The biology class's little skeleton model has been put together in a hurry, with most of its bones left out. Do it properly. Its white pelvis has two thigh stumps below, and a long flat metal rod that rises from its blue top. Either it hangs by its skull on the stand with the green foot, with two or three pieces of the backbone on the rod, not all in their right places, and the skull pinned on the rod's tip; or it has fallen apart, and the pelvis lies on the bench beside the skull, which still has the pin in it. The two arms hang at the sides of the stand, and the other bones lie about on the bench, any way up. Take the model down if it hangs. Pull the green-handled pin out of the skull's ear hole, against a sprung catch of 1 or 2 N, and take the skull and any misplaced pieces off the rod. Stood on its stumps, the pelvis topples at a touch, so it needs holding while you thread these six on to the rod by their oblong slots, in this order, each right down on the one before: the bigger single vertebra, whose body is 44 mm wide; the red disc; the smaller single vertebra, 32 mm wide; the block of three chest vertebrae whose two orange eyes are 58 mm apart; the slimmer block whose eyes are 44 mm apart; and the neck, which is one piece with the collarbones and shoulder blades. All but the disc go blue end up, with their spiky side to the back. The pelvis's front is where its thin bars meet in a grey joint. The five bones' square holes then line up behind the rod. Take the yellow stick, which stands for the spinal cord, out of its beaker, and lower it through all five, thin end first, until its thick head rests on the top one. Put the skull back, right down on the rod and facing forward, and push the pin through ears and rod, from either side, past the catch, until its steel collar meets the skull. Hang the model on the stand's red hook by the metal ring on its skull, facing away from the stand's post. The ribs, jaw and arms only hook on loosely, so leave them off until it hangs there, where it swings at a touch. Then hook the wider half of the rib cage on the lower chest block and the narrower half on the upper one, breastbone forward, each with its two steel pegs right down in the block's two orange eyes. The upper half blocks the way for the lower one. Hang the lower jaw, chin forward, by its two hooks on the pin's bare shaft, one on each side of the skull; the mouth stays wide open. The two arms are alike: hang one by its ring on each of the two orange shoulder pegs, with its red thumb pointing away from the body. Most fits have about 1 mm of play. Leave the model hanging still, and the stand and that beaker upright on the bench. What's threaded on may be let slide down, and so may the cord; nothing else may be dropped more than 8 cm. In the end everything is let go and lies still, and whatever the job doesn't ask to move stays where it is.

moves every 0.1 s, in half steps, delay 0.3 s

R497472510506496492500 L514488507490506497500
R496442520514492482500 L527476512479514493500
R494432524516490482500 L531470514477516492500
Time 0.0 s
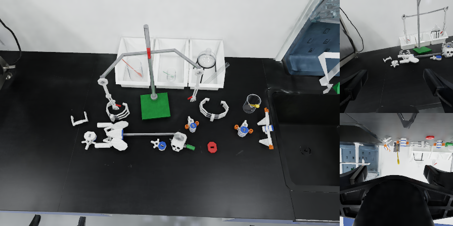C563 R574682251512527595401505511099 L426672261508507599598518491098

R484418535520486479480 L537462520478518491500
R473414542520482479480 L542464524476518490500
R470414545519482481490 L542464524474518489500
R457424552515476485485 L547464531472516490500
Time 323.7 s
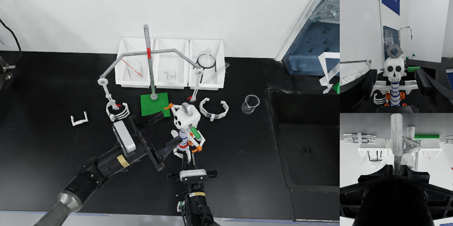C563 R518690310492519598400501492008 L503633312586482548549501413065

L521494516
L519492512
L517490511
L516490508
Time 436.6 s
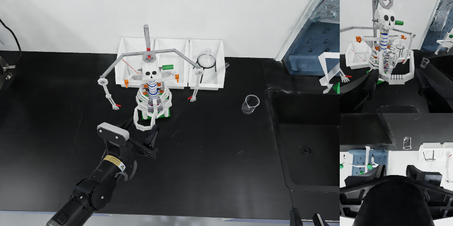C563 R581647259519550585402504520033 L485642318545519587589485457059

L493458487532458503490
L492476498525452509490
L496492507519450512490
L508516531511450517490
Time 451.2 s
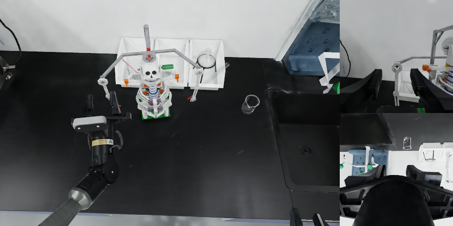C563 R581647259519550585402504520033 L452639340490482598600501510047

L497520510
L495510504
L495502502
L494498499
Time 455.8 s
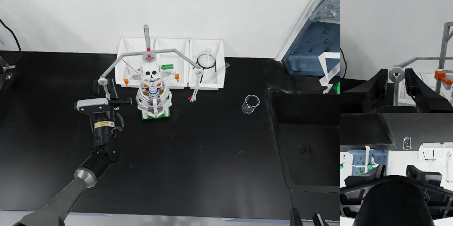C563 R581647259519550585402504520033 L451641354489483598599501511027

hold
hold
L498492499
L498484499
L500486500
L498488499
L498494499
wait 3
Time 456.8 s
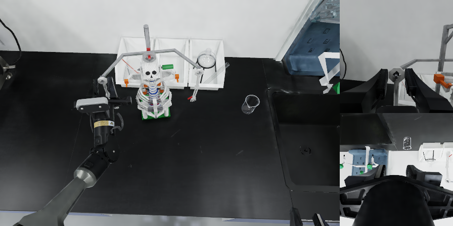C563 R581647259519550585402504520033 L451639354490483598599501511027

L499500502
L501500503498502499490
L504502497
L505502494
L506500489
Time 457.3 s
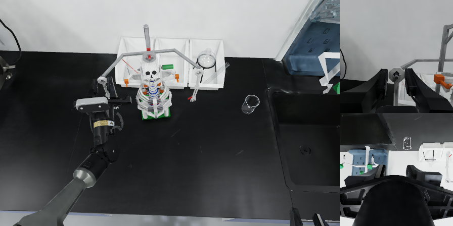C563 R581647259519550585402504520033 L451639354490483598599501511027

L505502487
L504502484
L504500484
L501498485502500501490
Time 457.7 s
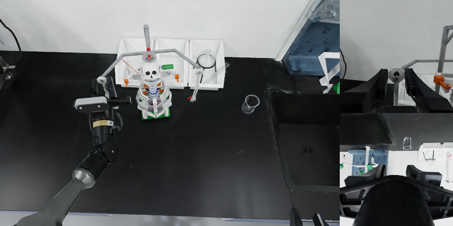C563 R581647259519550585402504520033 L451639354490483598599500510027

L501498485
L501498485
L502496483
L501496489
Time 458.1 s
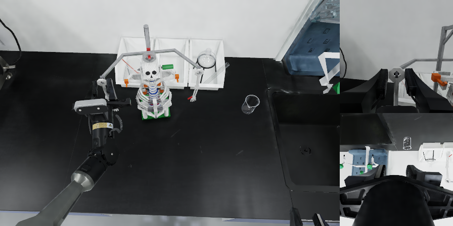C563 R581647259519550585402504520033 L451639352490484598600500510027

L500498496
hold
hold
hold
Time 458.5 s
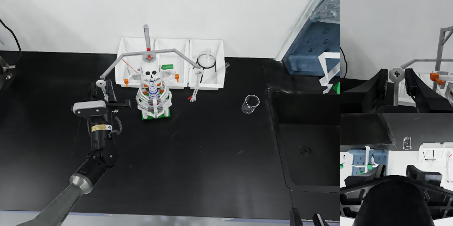C563 R581647259519550585402504520033 L451638350491484598600500510027

hold
hold
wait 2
L502504501
L504504502
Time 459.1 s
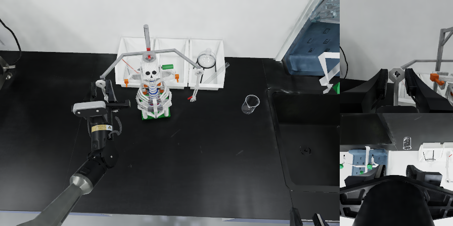C563 R581647259519550585402504520033 L451637350490483598599501510027

L504504502
L502504501
L502504501
L502504501
L504502488
L505502478
L507500465
L506490458
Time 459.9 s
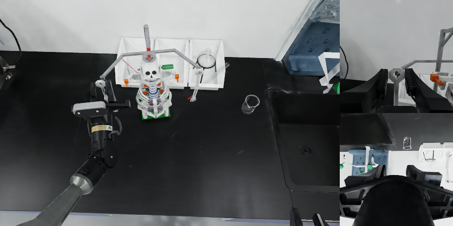C563 R581647259519550585402504520033 L451638350490483598599500511027

L516482443502502496490
L526482433
L549486438
L563488449501502498490
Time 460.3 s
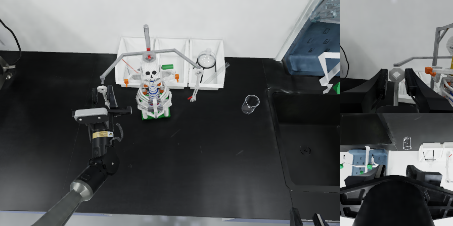C563 R581647259519550585402504520033 L452639345491483598600502509027

L564494459
L571496472497504501490
L577496482
L581496488
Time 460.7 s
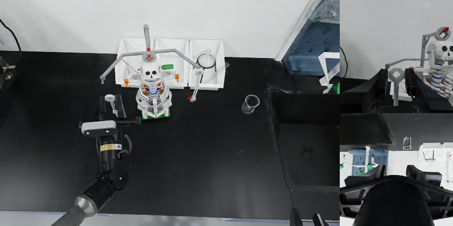C563 R581647259519550585402504520033 L460636336492481598600500508027

L587508494496502503490
L590514497495504504490
L589514499495504504490
L589516502495504504490
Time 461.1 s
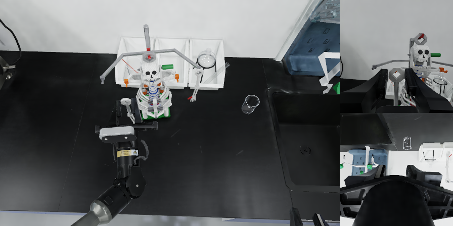C563 R581647259519550585402504520033 L473633331493480598600499507027

L592516501496504503490
L591516503495506504490
L593518504495506504490
L593518508495504504490
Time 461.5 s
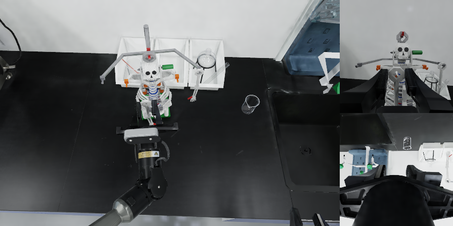C563 R581647259519550585402504520033 L487635331494481598600500506027

L590516509
L577514529499502502490
L562510542501500503490
L541502538501500503490
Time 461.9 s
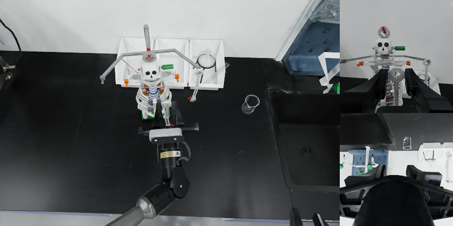C563 R581647259519550585402504520033 L500638331494482598600500506027

L517492536503500504490
L502482535505500503490
L495476536
L497476528
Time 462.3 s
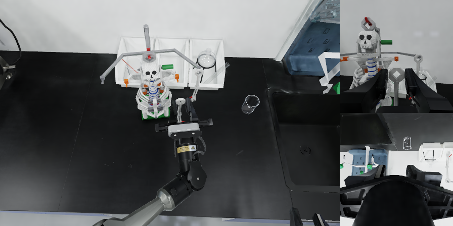C563 R581647259519550585402504520033 L510643337491482598600500510027

L504476522503506504490
L511476522503508504490
L514478521501510503490
L516480522501512503490
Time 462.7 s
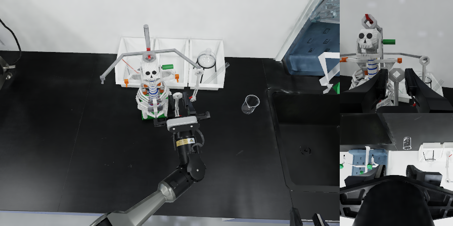C563 R581647259519550585402504520033 L508643342486480597599500514027

L515482519500512504490
L518480518500512504490
L518478518500512504490
L518478514500514504490
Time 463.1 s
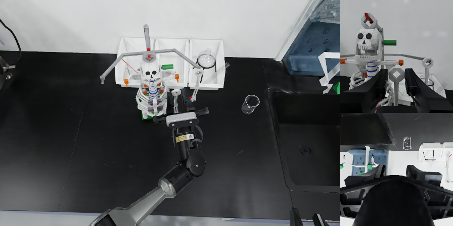C563 R581647259519550585402504520033 L507642345485479597599499515027

L518478509501514503490
L519478508501514503490
L520476504501512503490
L520478504501512503490
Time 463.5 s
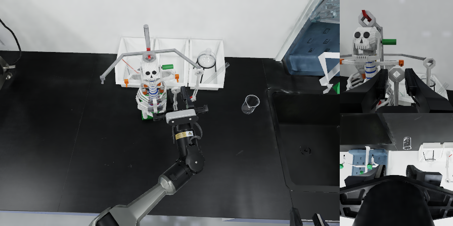C563 R581647259519550585402504520033 L507643347485480597599500516027

L519476503501514503490
L517480502501512503490
L511482501501508503490
L505482498
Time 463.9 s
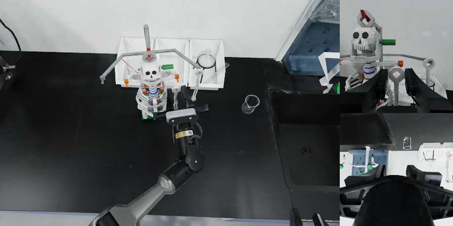C563 R581647259519550585402504520033 L507642347486480597599500514027

L501486498
L499490497
L498494499
hold
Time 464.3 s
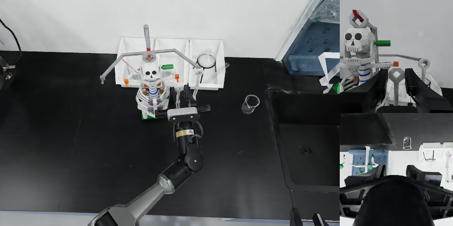C563 R581647259519550585402504520033 L509641348490481598599501510027

hold
hold
L500502504
L500502509497500501490
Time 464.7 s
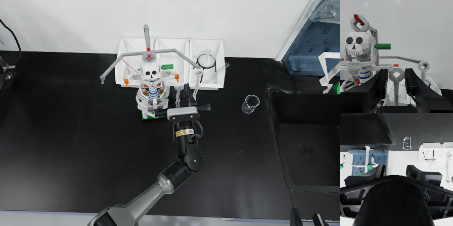C563 R581647259519550585402504520033 L509640348491480597600501510027

L501502512
L500504513496500500490
L500512513494500499490
L502518513492502498490
L503520511494502499490
L505518507
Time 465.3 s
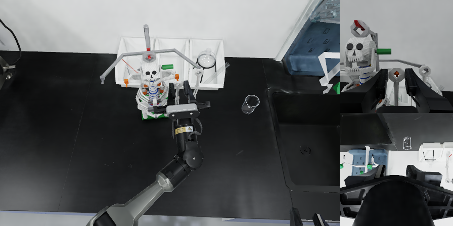C563 R581647259519550585402504520033 L508637349491479597599501510027

L504516505
L504516505
L504516505
L505514503
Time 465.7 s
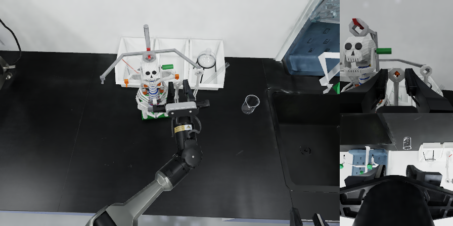C563 R581647259519550585402504520033 L508638350491481598600502510027

L504510502
hold
hold
hold
hold
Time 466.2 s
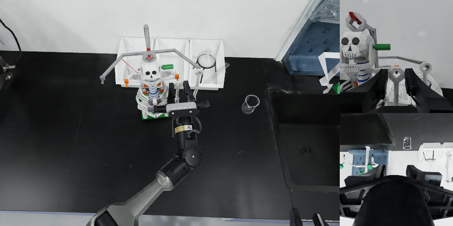C563 R581647259519550585402504520033 L509640350491482598600501509027

L501498503
L500498504
L499500506502498501490
L499502506
L498502508
L496502507
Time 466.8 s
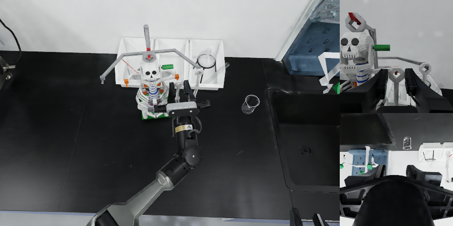C563 R581647259519550585402504520033 L509639350491482598600501509027

L495500506
L495500509
L495500509
L498500508
